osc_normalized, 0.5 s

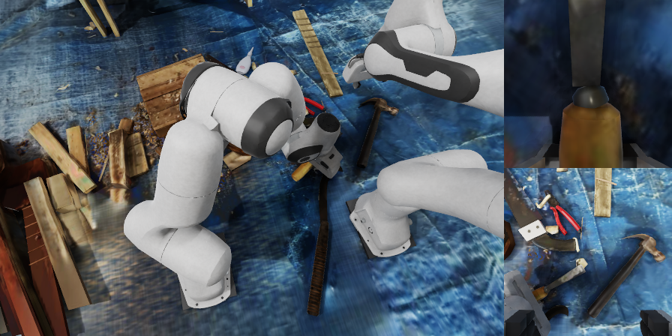R 330 -312 316, 1 -2 -100, 2 -100 2, 78. L 235 -145 18, 0 0 -100, -85 -52 0, 37. Camera -132 171 970, 39 -9 -92, -25 -97 0

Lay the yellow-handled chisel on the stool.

[0.000, 0.000, 0.000, 0.000, 0.000, 0.000, -0.99, -0.001, 0.006, 0.141, 0.000, 0.000, 0.000, 0.30]
